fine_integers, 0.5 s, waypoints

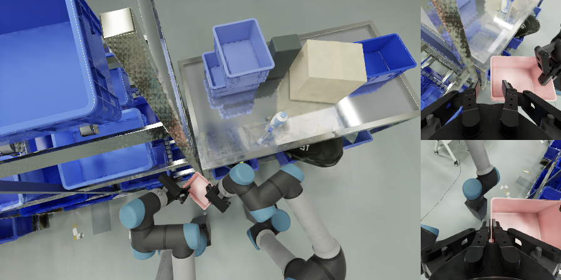R 213 102 208, -23 43 -87, 83 55 5, 3. L 315 205 246, 24 -51 -82, -83 -55 9, 42. Camera 241 102 1106, 26 -7 -96, -26 -97 0
21297,10166,20771,-12645,-23811,-3924,287,31491,20506,24608,23951,-12529,6718,4208

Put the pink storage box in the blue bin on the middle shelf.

21229,10169,20903,-12633,-23841,-3953,34,32302,18944,22823,23964,-12515,6609,3531
